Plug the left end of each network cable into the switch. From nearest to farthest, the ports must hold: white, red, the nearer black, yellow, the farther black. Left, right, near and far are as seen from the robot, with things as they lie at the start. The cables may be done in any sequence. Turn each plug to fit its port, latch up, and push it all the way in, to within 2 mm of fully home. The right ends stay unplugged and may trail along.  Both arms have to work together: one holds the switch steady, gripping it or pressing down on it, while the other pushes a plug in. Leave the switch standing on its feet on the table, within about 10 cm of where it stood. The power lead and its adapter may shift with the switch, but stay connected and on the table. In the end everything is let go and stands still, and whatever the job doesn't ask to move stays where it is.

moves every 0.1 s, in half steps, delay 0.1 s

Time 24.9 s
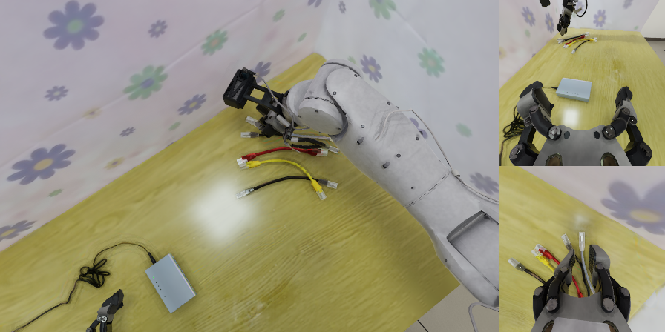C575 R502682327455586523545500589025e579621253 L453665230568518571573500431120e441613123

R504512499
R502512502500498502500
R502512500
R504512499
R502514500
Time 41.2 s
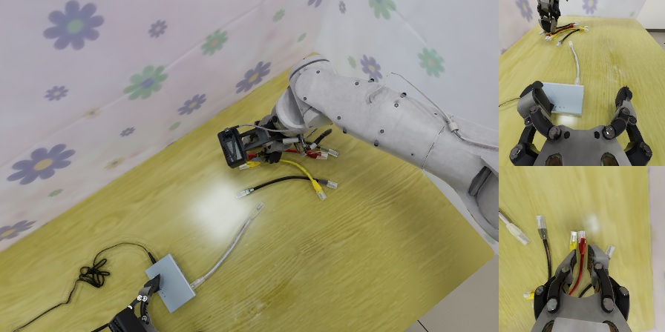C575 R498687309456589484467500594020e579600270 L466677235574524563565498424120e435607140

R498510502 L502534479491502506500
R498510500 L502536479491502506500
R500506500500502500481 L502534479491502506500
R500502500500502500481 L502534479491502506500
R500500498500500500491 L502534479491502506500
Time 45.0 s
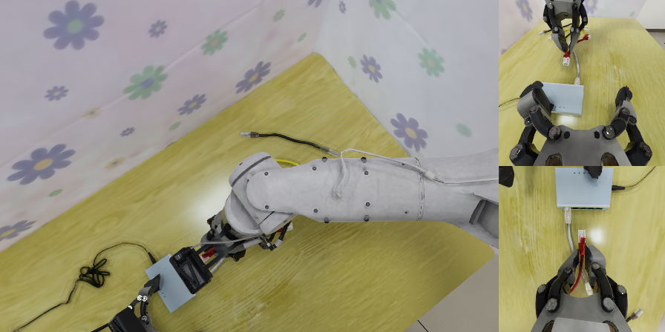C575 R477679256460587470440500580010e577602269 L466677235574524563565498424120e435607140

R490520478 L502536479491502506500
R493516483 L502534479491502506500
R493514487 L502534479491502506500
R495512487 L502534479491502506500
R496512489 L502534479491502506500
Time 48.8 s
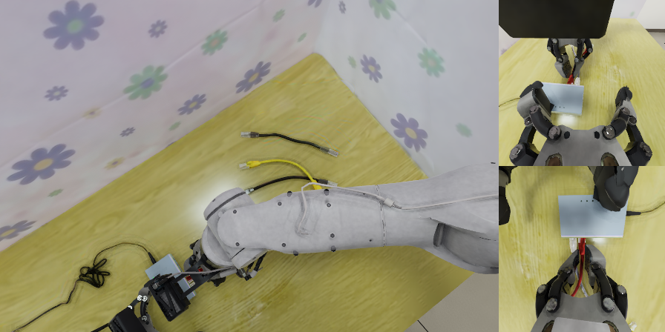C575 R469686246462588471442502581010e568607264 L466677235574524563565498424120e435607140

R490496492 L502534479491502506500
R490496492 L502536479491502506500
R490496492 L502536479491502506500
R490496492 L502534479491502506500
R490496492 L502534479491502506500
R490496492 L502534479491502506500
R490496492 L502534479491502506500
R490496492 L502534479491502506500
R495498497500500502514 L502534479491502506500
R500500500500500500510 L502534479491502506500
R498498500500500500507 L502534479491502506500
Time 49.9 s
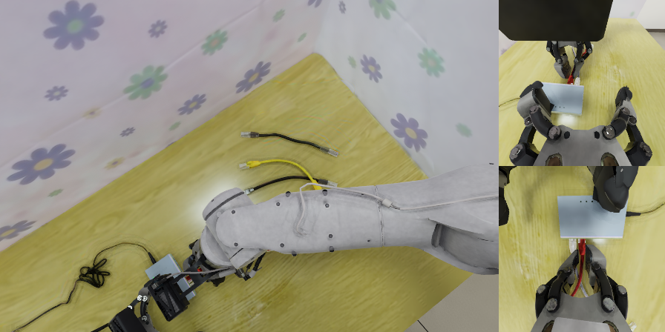C575 R469686246461588471442501581018e567606264 L466677235574524563565498424120e435607140

R500498502 L502536479491502506500
R501490504 L502534479491502506500
R503480506 L502534479491502506500
R504472511 L502534479491502506500
R506468519 L502534479491502506500
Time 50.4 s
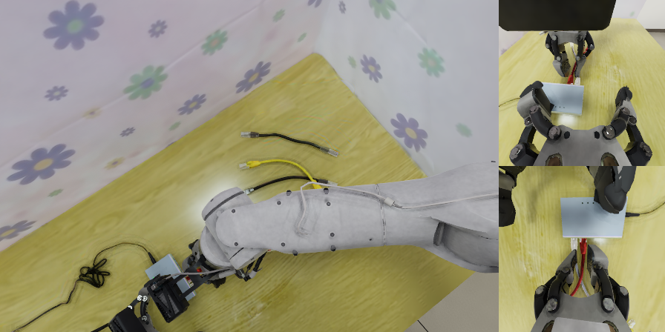C575 R470683246462588470441502581018e569605265 L466677235574524563565498424120e435607140

R515464538500504502500 L502534479491502506500
R527460554500506502500 L502534479491502506500
R535472566502510500500 L502534479491502506500
R536484568504512499500 L502534479491502506500
R534492561502510502500 L502534479491502506500
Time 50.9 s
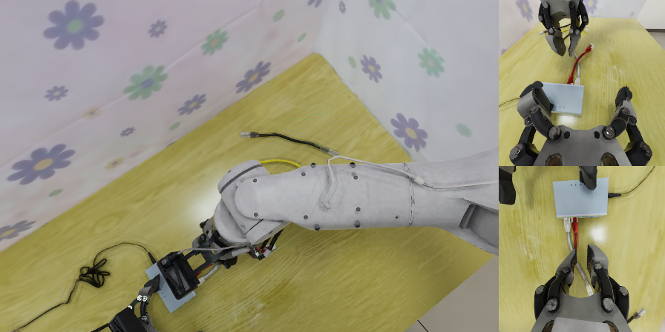C575 R477677258461588473446502584018e577602268 L466677235574524563565498424120e435607140

R534492561502510502500e540500505 L502534479491502506500
R537492564502512500500e539500503 L502534479491502506500
R534494559502512500500 L502534479491502506500
R534496559502512500500 L502534479491502506500
R537496562502512502500 L502534479491502506500
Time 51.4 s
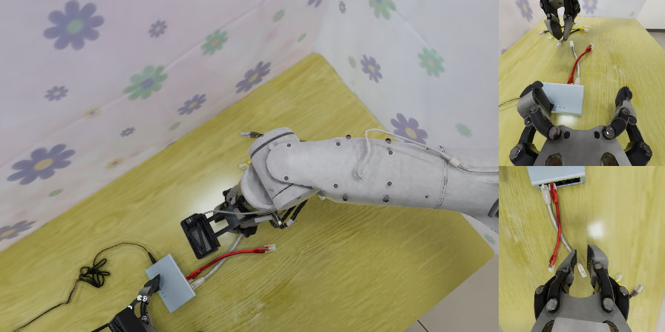C575 R486676272459589478454501589018e585601270 L466677235574524563565498424120e435607140

R536496560502512502500 L502534479491502506500
R533506553502508500500 L502534479491502506500
R524510542 L502534479491502506500
R521512537 L502534479491502506500
R516510531 L502534479491502506500
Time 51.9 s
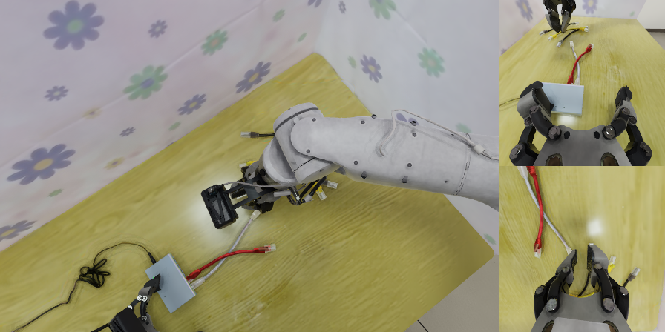C575 R493678283458589481459500591018e590599271 L466677235574524563565498424120e435607140

R514508528500504500500 L502534479491502506500
R510504520 L502534479491502506500
R509502517 L502534479491502506500
R507504517 L502534479491502506500
R508506519 L502534479491502506500
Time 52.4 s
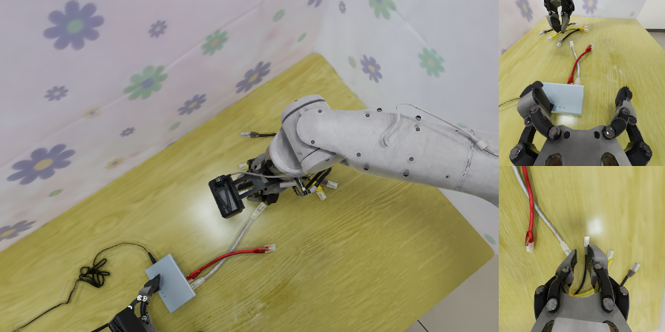C575 R495679286458589481460500591018e591599271 L466677235574524563565498424120e435607140

R508506519 L502534479491502506500
R507506517 L502534479491502506500
R504502511 L502536479491502506500
R501500506 L502534479491502506500
R501498506 L502534479491502506500
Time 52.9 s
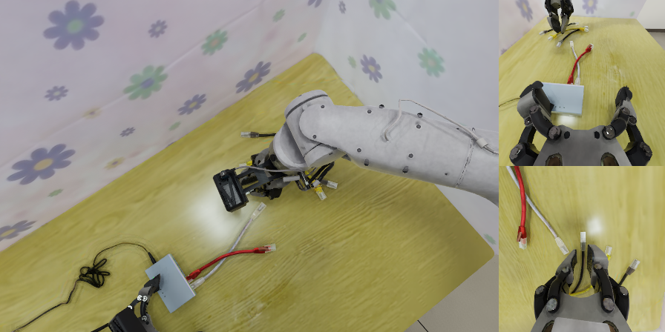C575 R497680289457589481460500592018e591599270 L466677235574524563565498424120e435607140

R501498506 L502534479491502506500
R501498506 L502534479491502506500
R501498506 L502534479491502506500
R501498504 L502534479491502506500
L502534479491502506500
L502534479491502506500
L502534479491502506500
L502534479491502506500
R500510502 L502534479491502506500
R502520502500502500500 L502534479491502506500
R502524498 L502534479491502506500
R501522496 L502534479491502506500
R501520496 L502534479491502506500
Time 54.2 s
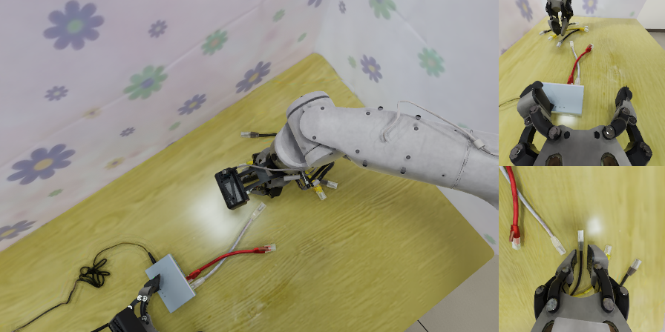C575 R497684290457588482461500592018e591600270 L466677235574524563565498424120e435607140

R501518496 L502534479491502506500
R501514494 L502536479491502506500
R501514494 L502534479491502506500
R501518496 L502534479491502506500
R501514496 L502534479491502506500
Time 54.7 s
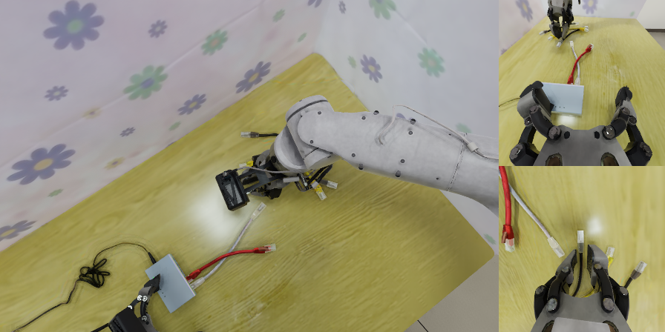C575 R497687290457588482461499592018e590601270 L466677235574524563565498424120e435607140

R501508496500500498482e497492505 L502534479491502506500
R501504496500500500482e499490504 L502534479491502506500
R502500500500500500491 L502534479491502506500
R502500498500500500491 L502534479491502506500
R499500496500500500491 L502534479491502506500
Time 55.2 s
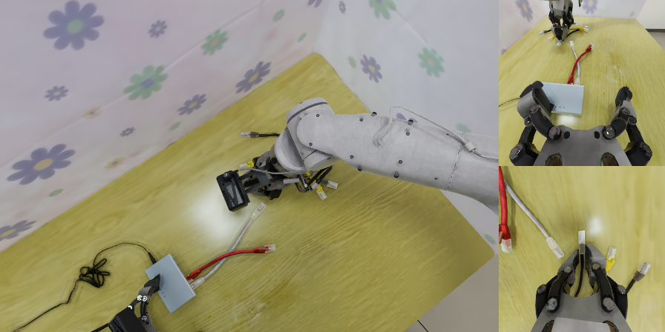C575 R497688290457589482462500592010e589601270 L466677235574524563565498424120e435607140

L502534479491502506500
L502534479491502506500
L502534479491502506500
L502534479491502506500
L502534479491502506500
L502534479491502506500
L502534479491502506500
L502534479491502506500
R500492500 L502534479491502506500
R500484500 L502534479491502506500
R493464493 L502534479491502506500
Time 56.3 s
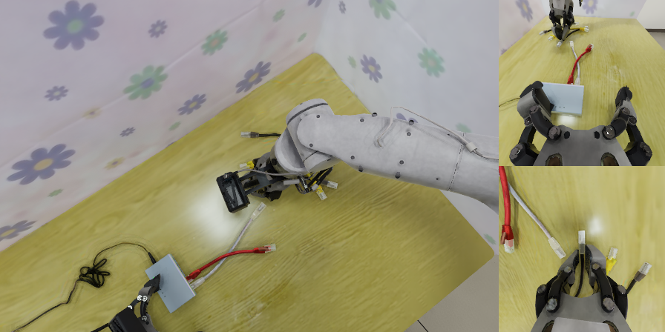C575 R497687289457589482462500592010e590600270 L466677235574524563565498424120e435607140

R485446485 L502534479491502506500
R468436463500496502491 L502534479491502506500
R460436449500492502491 L502534479491502506500
R454456440499482504491 L502534479491502506500
R452476440499476506491 L502534479491502506500
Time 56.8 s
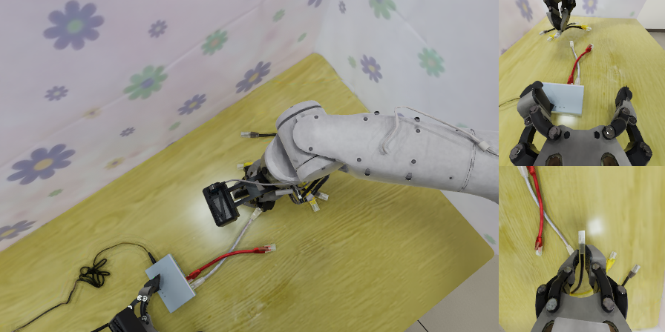C575 R490674279458588479456500590010e589597271 L466677235574524563565498424120e435607140

R465488454501482504491 L502534479491502506500
R467500454500482502491 L502534479491502506500
R461508446498480502491 L502534479491502506500
R464510450498484502491 L502534479491502506500
R469520457500490500491 L502534479491502506500
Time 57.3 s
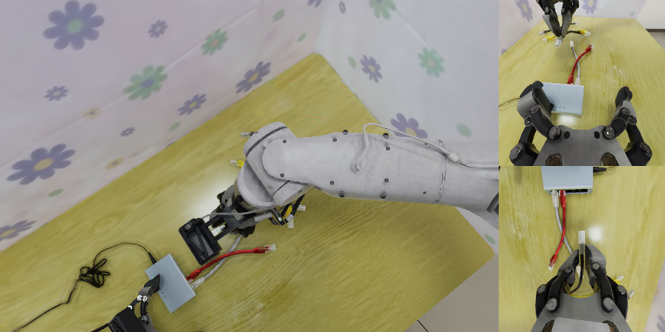C575 R481674266459587471442499581010e581599270 L466677235574524563565498424120e435607140

R472530459 L502534479491502506500
R474530458 L502534479491502506500
R485518474498498500491 L502534479491502506500
R487518484 L502534479491502506500
R488520488 L502534479491502506500
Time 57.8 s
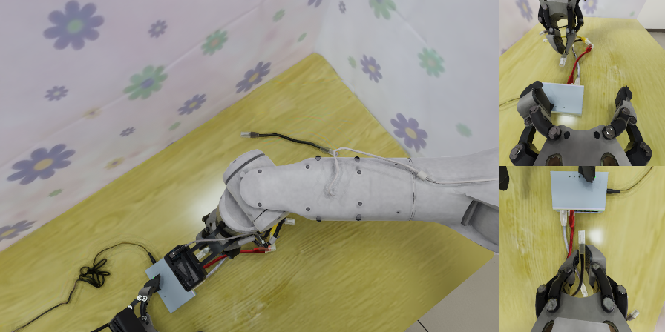C575 R475679258460587470440500580010e575602268 L466677235574524563565498424120e435607140

R488520482 L502534479491502506500
R489518486 L502534479491502506500
R492514489 L502534479491502506500
R495512493 L502534479491502506500
R495512493 L502534479491502506500
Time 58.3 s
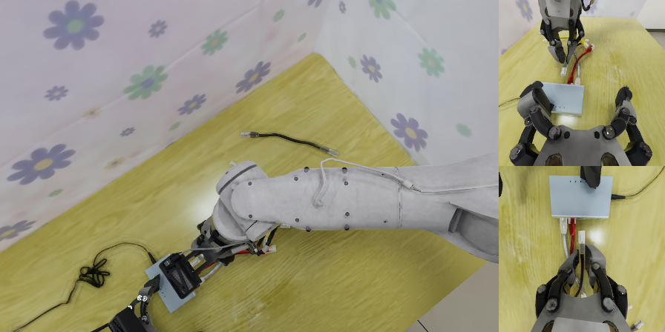C575 R473683255460587470439500580010e572604266 L466677235574524563565498424120e435607140

R493512493 L502534479491502506500
R492512491 L502534479491502506500
R495508495 L502534479491502506500
R500506498 L502534479491502506500
L502534479491502506500
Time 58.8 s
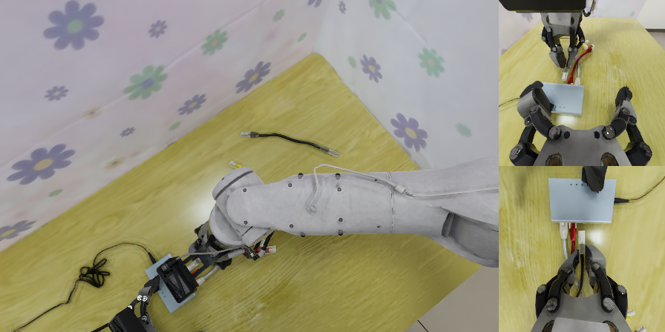C575 R472684253460587470439500580010e571605266 L466677235574524563565498424120e435607140

Re497492505 L502534479491502506500
Re497492505 L502534479491502506500
R499500504 L502534479491502506500
L502534479491502506500
L502534479491502506500
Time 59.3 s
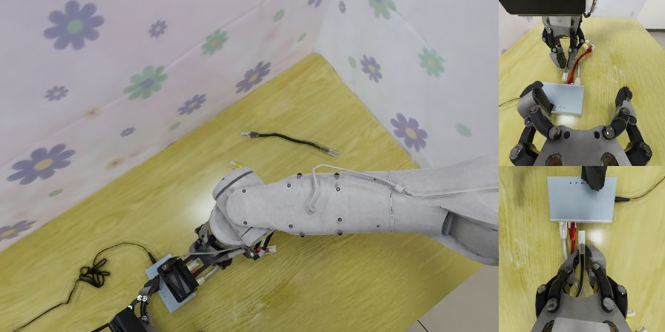C575 R472685253460587470440500580010e570604266 L466677235574524563565498424120e435607140

L502534479491502506500
L502534479491502506500
L502534479491502506500
L502534479491502506500
R497502496502498500491 L502534479491502506500
R495504493504496497491 L502534479491502506500
R492504491 L502534479491502506500
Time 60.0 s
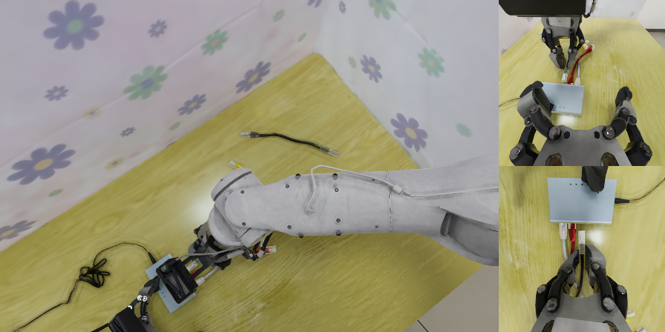C575 R471685253461587470439499579010e569604266 L466677235574524563565498424120e435607140

R490504492 L502534479491502506500
R493504493 L502534479491502506500
R495502495 L502534479491502506500
R495502497 L502534479491502506500
R495502497 L502534479491502506500
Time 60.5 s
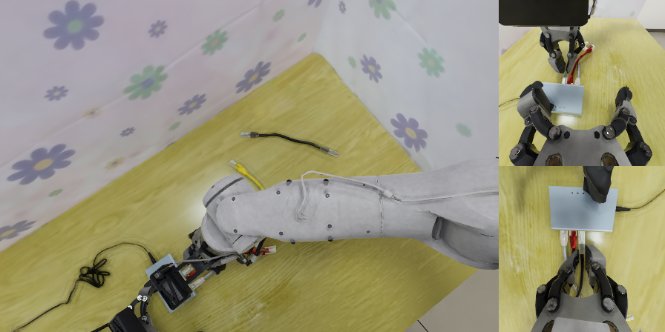C575 R469685251462587470438499579010e567604265 L466677235574524563565498424120e435607140

R497502496 L502534479491502506500
R495500495 L502534479491502506500
R495498493 L502534479491502506500
R492498491498502500491 L502534479491502506500
R492496489 L502534479491502506500
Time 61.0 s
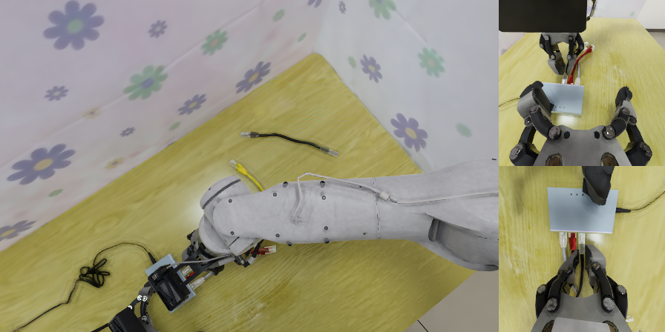C575 R468686251462588471439500579010e566605264 L466677235574524563565498424120e435607140

R491496487498504502491 L502534479491502506500
R492496489 L502534479491502506500
R492496489 L502534479491502506500
R490496490 L502534479491502506500
R490496490 L502534479491502506500
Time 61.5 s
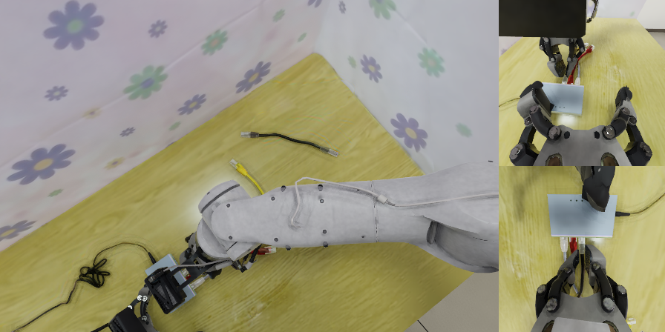C575 R467686249461588472440499580010e565605264 L466677235574524563565498424120e435607140

R490498490 L502534479491502506500
R490498492 L502534479491502506500
R490496492 L502534479491502506500
R490496492 L502534479491502506500
R492496491 L502534479491502506500
